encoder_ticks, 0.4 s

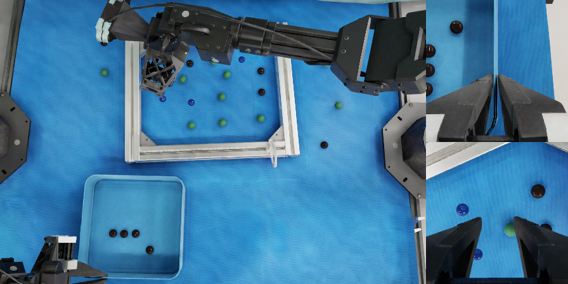R joints -14 43 -31 -1 67 5, 147 94 74, 6 18 -98, 95 -32 0, 28. L joints -65 8 44 -104 -44 54, -258 193 62, 0 -73 -68, -100 0 0, 3. Camera -159 11 791, 21 -3 -98, 2 -100 3
1884,2537,1691,2037,2811,2101,28,1313,2140,2552,864,1549,2661,3

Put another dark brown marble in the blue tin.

1851,2565,1676,2043,2799,2071,28,1313,2140,2552,864,1549,2661,0
